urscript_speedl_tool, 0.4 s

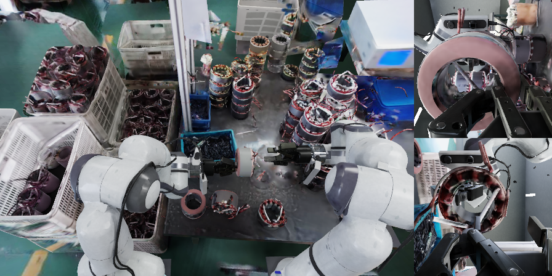R 239 851 507, -100 0 -2, 0 -100 1, 64. L 138 941 499, 100 0 1, 0 100 0, 24. Camera 1163, -1 82 57, 100 1 0

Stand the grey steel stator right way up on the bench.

speedl(in_tool([0.000, 0.000, 0.000, 0.00, 0.00, 0.00]), a=5) # right
rq_move(72) # right
speedl(in_tool([0.000, 0.000, 0.000, 0.00, 0.00, 0.00]), a=5) # left
rq_move(255) # left
